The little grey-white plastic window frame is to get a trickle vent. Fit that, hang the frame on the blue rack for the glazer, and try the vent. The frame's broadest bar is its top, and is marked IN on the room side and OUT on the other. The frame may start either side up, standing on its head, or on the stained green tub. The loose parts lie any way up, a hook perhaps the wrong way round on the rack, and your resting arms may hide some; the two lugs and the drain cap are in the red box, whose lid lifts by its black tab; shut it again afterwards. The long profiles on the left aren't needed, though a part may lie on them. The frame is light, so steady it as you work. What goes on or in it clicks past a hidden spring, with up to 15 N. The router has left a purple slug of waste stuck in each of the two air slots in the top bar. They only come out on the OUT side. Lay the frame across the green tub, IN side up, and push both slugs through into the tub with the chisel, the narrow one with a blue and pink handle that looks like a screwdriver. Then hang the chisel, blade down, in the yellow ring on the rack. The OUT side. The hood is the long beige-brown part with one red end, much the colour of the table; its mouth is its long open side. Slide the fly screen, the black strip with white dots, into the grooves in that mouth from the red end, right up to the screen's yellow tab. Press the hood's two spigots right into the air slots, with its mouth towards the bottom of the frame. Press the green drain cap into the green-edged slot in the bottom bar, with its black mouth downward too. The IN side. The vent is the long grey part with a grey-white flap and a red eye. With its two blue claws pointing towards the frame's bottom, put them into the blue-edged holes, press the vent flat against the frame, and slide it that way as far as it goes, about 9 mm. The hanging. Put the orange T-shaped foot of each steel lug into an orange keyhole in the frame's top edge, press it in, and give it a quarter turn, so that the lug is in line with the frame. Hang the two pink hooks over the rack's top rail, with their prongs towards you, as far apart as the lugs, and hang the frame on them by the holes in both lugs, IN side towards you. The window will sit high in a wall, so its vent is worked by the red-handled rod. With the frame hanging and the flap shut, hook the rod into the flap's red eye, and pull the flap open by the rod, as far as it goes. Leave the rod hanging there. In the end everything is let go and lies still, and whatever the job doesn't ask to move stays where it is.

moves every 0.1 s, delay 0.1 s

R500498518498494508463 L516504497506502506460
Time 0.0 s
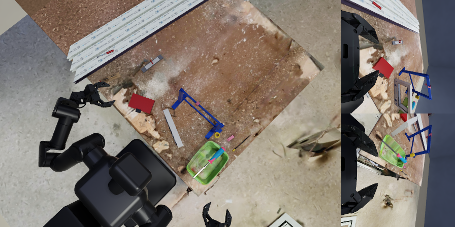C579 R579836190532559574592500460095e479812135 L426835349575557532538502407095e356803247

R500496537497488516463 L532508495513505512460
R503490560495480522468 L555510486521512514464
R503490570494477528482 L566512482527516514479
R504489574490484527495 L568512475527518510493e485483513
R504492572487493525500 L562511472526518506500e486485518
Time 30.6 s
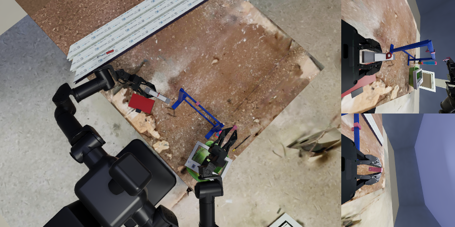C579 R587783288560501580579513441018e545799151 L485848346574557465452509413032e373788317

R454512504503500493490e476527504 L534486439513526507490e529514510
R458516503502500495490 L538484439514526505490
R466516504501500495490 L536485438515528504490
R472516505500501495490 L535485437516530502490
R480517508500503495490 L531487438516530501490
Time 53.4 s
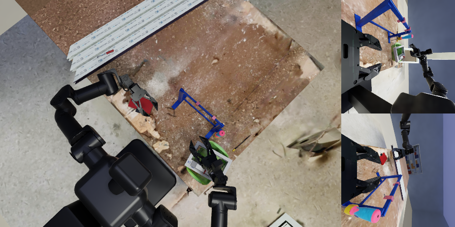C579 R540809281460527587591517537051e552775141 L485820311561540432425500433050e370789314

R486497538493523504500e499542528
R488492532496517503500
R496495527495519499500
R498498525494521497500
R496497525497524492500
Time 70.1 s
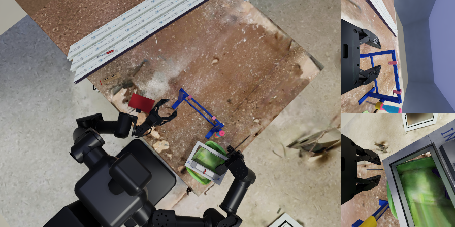C579 R609859261525594522435500576041e561784179 L511816329573528563563510423065e386820290

L440520540492508520500e465471515
L439519542491506517500
L438520544491506516500
L437520541490506514500
L436520540490504512500
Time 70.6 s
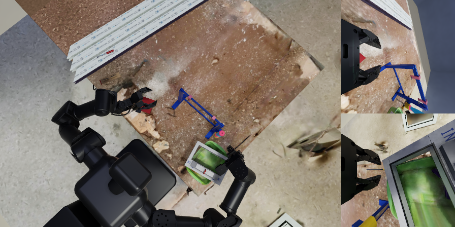C579 R609859261525594522435500576041e561784179 L483828345568561541543511410065e366803297

L435519536491502511500
L433518533491502510500
L433517528492501508500
L432517526494500508500
L432519521495499507500
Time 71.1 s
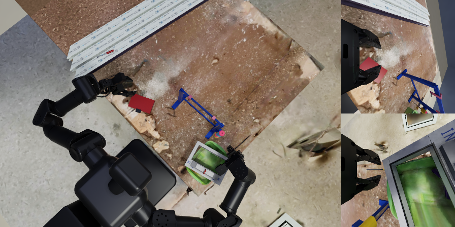C579 R609859261525594522435500576041e561784179 L450837360559576525536502407065e352786295

L431520519496499507500
L430522516496498506500
L431523515497497505500
L431525514498497504500
L432525513498497504500
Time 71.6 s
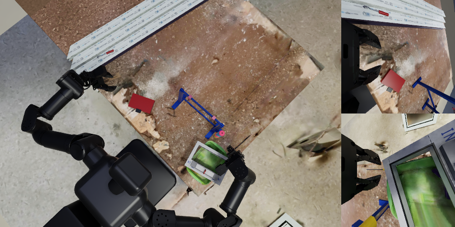C579 R609859261525594522435500576041e561784179 L417847370552583521537501407065e345778286

L433525511498496504500
L437525510498496503500
L451521507498497502500
L464515505499498502500
L483507503
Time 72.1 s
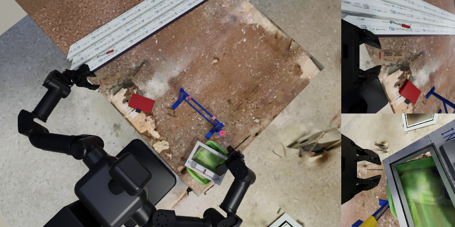C579 R609859261525594522435500576041e561784179 L388858375546586521541500409065e343776281

L495502501
hold
hold
R503513502500500500486 L508511503500501500487
R507525503500500500486 L515522505500501500487
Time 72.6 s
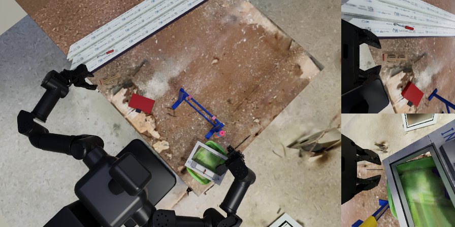C579 R609859261526594522435500576040e561784179 L385860375546587521541500409064e343776282

R505529505500500501490 L517525506501500499490
R504526506 L515522506
R503517506 L511516504
R502511505 L508510504
R501505504500500500472 L504504503500500500460
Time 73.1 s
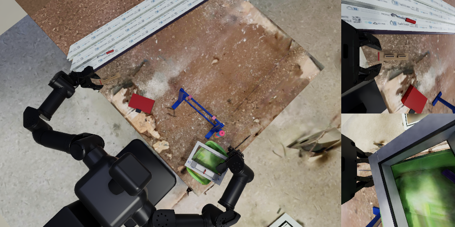C579 R612871262525594521435500576029e560786184 L391870377546586521541501409053e346779286

R500501502500500500472 L502500502500500500460
R500499502501500499481 L502499502500500500460
R500499501501500499493 L502499502500500499466
R500500500500500500493 L501499502501500499466
R501500501500500500493 L501499501501500500466
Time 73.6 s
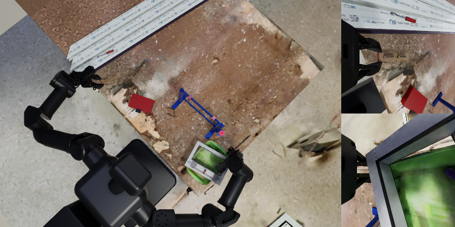C579 R612872263526594522435500576009e560786184 L391871377546586521541500409034e346780287

R500499502
hold
hold
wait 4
R500483500 L500489500
R500466500501500501493 L500479500
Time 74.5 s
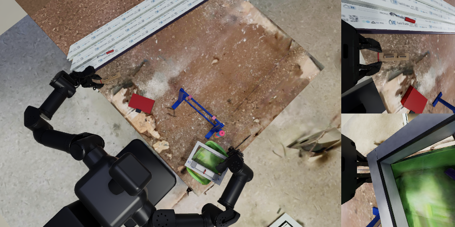C579 R611871263525594522435500576009e561785183 L392870378546586521541501409034e346780287

R503444506512497504493 L502478499499500499490
R504433508520494508493 L504482498
R504428503523493509493 L507485496498499497490
R500426505525492510493 L510486494497499495490
R492428502526491511493 L518483489495499493490
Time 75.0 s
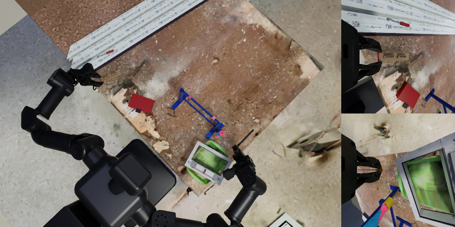C579 R609842267507586550430469564009e563777173 L394861377548585520541498409034e345778286

R486429500527490511493 L526479486493498490490
R482439497524489510493 L540470480491497485490
R481449496520490510493 L549463477489496481490
R474458497518489509493 L556462475488498480490
R469463496517489509493 L557465475488498480490
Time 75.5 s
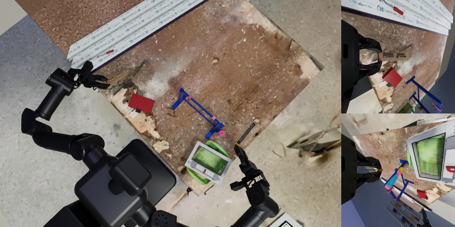C579 R598809269478554581431433526009e563769160 L412847367567573510543473414034e345780284

R461472494515488509493 L559468473488499480490
R455477493515486509493 L559471473488499480490
R448486494512485508493 L560472472489500480490
R444493495509486508493 L560473471489500481490
R438501498507486508493e492514490 L561473470488500481490e521537496
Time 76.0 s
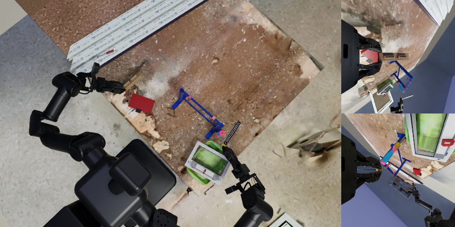C579 R574795267450525583442420489009e560770153 L442832353589546499529441425034e350791283

R435509500506487507493e492518493 L560472470489501480490e525539495
R431516505504490507493 L561469470490501479490
R431523507501492507493 L560469469489502480490
R433528508499497506493 L559468468489503480490
R433529510499501506493 L559467470490503481490
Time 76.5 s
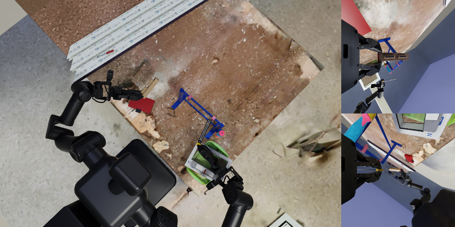C579 R542800269435511575454415473009e556777148 L472818338599512492505421439034e362808280

R432531507499503506493 L559468469489504482490
R431531506499504506493 L559467468489505483490
R436528504500505505493e478525486 L560468469488506484490
R442523504501506505493e475528487 L560469469487507485490
R461514503501505504493 L559473471487507487490
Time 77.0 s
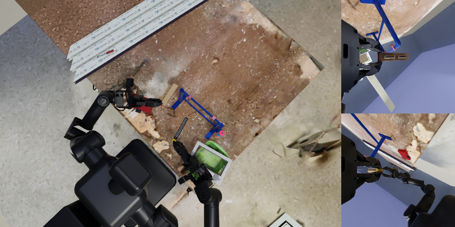C579 R510813275441506580457413476009e548785142 L502803323597481487477413457034e381822278

R474509500500503503493 L558475472487507488490
R487505503 L545480479490506490490
R491503504500501501493 L532485484493505493490
R498499506 L516492493496502497490e504499510
R500498507 L506497497e492496512
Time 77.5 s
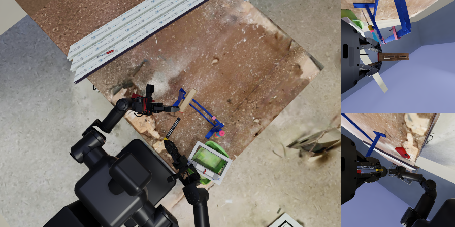C579 R501817276445504583459412477009e543792140 L524793313591463483459412475034e400828278

R505495510 L501502498
R509493514 L500500497
R507495510 L499499498
R503497504 Le496498504
Le496498504
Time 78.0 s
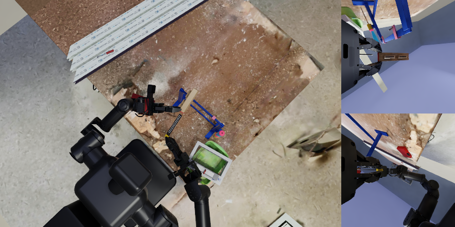C579 R503814280445503583459412477009e544794143 L525793313591463484459412476034e398828281

hold
hold
hold
R501500504501501501493
R501500508
R502499508
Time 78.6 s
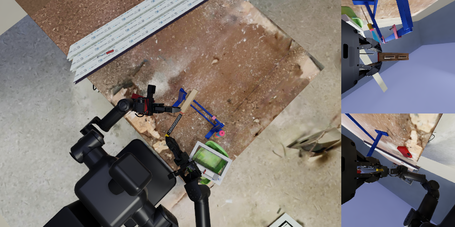C579 R503814281445503584460412477009e544795144 L525793312591462483459412476034e397827281

R503497506
R502498503
hold
hold
hold
